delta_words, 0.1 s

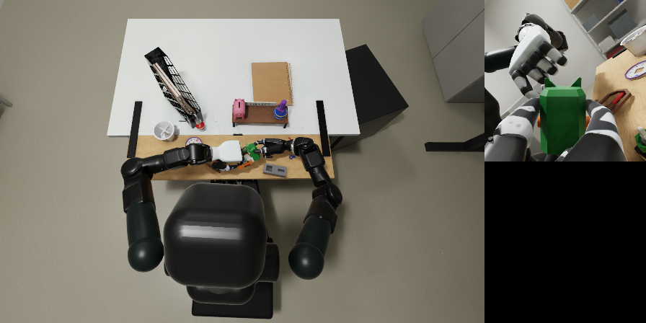R 56 980 391, -95 -8 -30, -28 64 71, 45, tips 9 38 211, 15 96 203, -3 55 138, -25 64 135, -47 75 136. L -2 985 321, 36 90 -26, 89 -25 39, 10, tips 9 62 194, 17 126 184, 25 88 133, 47 96 126, 69 107 120. Camera 1120, 1 95 32, 100 -1 0

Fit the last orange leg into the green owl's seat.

R left 1 up 3 near 2 ccw 1 close 45t500500500 L right 1 down 3 near 3 tipaway 2 ccw 3 tipright 4 close 10t500500500i500500500
